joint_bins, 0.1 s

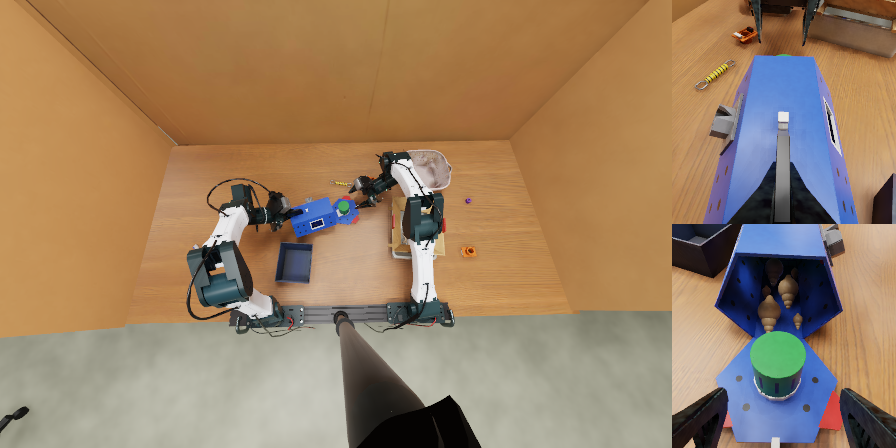R joints 8 146 123 -82 -57 -109, 422 -49 82, -25 81 -53, 95 31 3, 70. L joints 12 100 63 -43 60 79, 347 175 131, 26 -84 -48, -95 -31 2, 6. Camera 19 35 896, 35 -1 -94, -2 -100 0

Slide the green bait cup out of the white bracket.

128 129 128 127 128 127 191 128 128 128 128 128 128 0
